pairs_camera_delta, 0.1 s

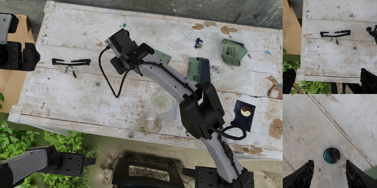R -85 -134 848, -33 -9 94, 76 -61 20, 47. L -328 -103 556, 3 -16 99, 100 9 -2, 94. Camera 806, 1 -30 -95

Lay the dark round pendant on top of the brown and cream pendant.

R: position x=-4 y=-8 z=-9 rotation rx=+1.2 ry=-1.6 rz=+0.5 grip=+1 | L: position x=+0 y=+0 z=+0 rotation rx=+0.0 ry=+0.0 rz=+0.1
